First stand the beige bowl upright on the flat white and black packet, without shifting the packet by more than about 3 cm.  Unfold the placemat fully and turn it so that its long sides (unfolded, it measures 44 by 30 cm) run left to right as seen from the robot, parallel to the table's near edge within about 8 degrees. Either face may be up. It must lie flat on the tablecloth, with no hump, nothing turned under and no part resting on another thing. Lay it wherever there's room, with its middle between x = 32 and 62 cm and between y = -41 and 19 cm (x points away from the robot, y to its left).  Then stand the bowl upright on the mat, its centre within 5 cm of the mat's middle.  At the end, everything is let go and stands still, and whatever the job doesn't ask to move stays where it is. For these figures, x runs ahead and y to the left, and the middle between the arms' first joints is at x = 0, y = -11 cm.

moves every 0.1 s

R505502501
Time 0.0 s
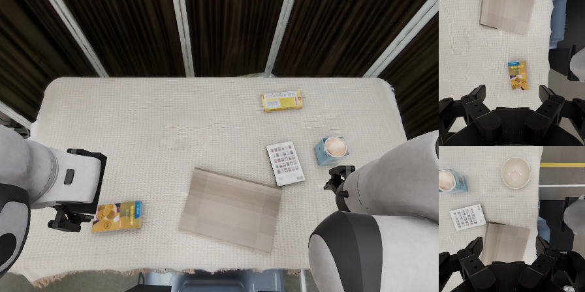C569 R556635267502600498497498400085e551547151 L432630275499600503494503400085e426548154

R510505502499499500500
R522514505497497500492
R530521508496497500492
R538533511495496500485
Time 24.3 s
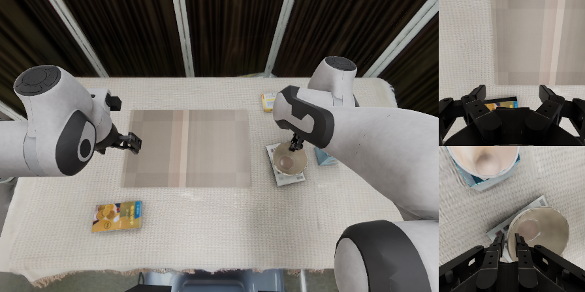C569 R559695326492597478467477409014e554564243 L428664311500600500600500499085e428542208

R500500502500500500481
R501500502501500500490
R500500501500500500495
R500500500500500500495
R500500500500500500495
hold
R500494501
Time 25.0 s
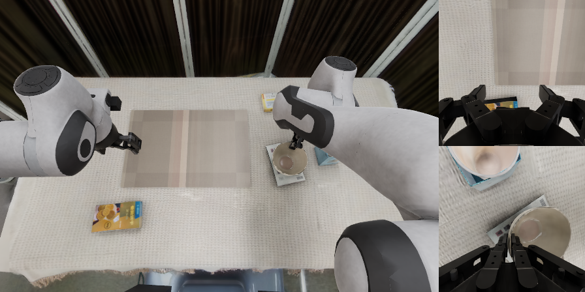C569 R559695326492597478466477409005e554564242 L428664311500600500600500499085e428542208

R500488501
R490477501500503500495
R481471501500505500495
R465477504500507500495
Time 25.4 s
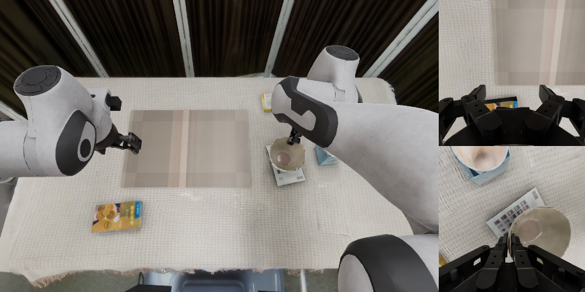C569 R553685327491597479462478410005e552561239 L428664311500600500600500499085e428542208

R457487505500508500495
R445499508499509500495
R438501510500511500495
R434501512500511500495
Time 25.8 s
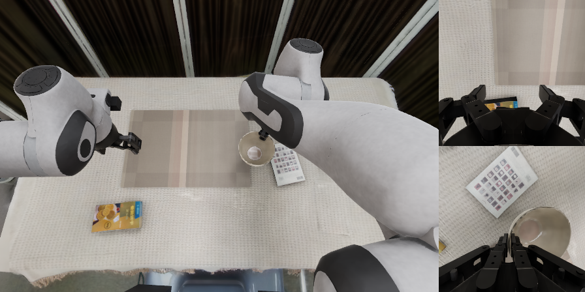C569 R529683330488597481449477417005e546562240 L428664311500600500600500499085e428542208

R435500511500511500495
R436500511500512500495
R436501512500512499495
R436502512500511499495
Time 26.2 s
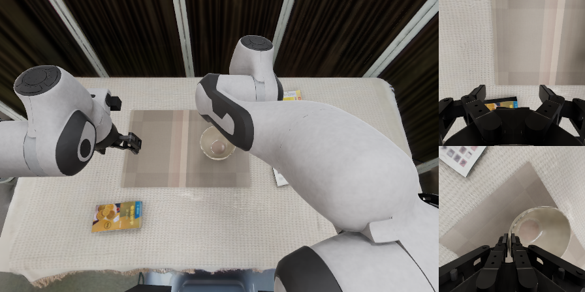C569 R501683335485597483435478427005e537566242 L428664311500600500600500499085e428542208

R436502512500511500495
R448508510500510500495
R459515508500508500495
R475516506500505500495
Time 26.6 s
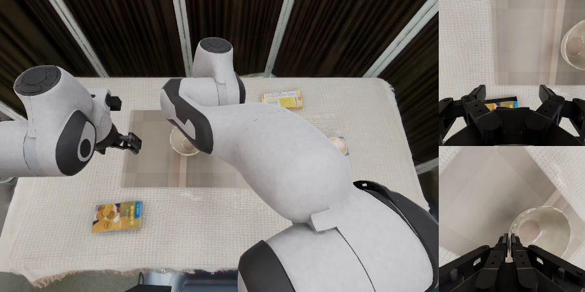C569 R480687338483597485426477436005e529573246 L428664311500600500600500499085e428542208

R484511505500503500495
R495502503
hold
hold
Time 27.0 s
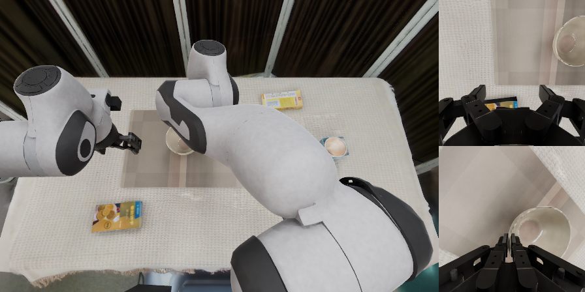C569 R478689339483597486425477438005e528576247 L428664311500600500600500499085e428542208

hold
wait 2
R500505500
R499511499
R499517500
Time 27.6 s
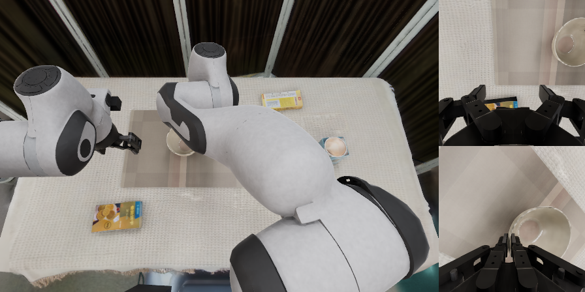C569 R478692338483597485425477438005e527577248 L428664311500600500600500499085e428542208

R499520500
R499515501
R499511501
R499504501500500500514
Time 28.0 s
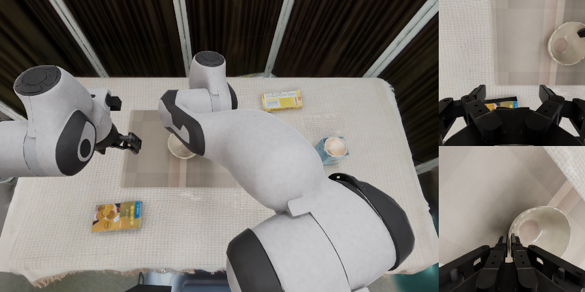C569 R478698338483597485425478438005e527579250 L428664311500600500600500499085e428542208

R499502501
R499501501500500500524
R499501500500500500516
R499500500500501500508
